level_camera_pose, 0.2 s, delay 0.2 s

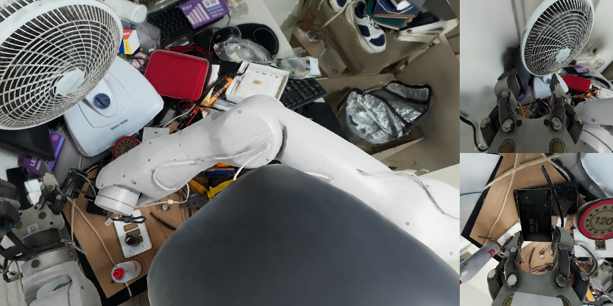R -310 922 105, -38 93 4, 29 7 95, 61. L -361 596 104, -40 4 91, 91 0 40, 60. Camera 1009, 0 97 23, 100 0 0
R423730276462593504529507595061 L410649276460504591591500540060

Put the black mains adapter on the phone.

R417737275464593507525503597039 L410649276460504591592500540062
